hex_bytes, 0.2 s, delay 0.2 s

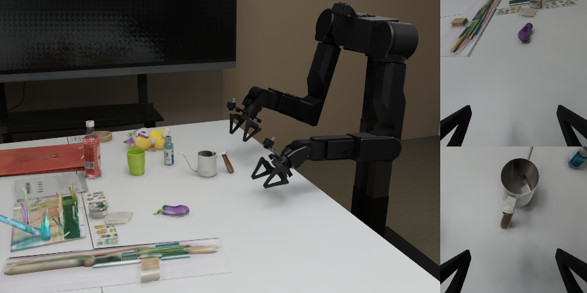R 71 636 1874, -45 86 -24, -47 0 88, 99. L 133 686 1557, -80 51 -33, -32 11 94, 99. Base. Camera 779, 0 34 94, 100 0 0

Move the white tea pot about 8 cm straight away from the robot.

80080080080080080001A80080080080080080001A87B800800
